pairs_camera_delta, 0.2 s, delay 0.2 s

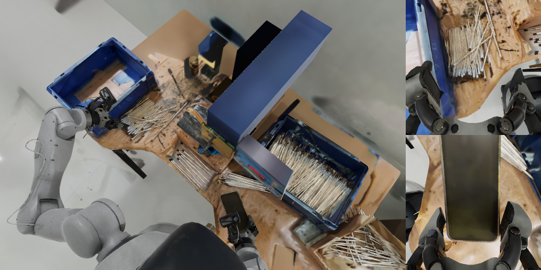R 147 344 1072, -1 -35 94, 91 -39 -14, 88. L -338 -81 1129, 60 -16 78, 60 74 -31, 108. Camera 1205, 0 -34 -94

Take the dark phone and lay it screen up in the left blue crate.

R: position x=-44 y=-46 z=+11 rotation rx=+1.6 ry=+0.4 rz=-10.1 grip=-41 | L: position x=+35 y=+31 z=-4 rotation rx=+3.8 ry=+4.7 rz=+9.7 grip=+1
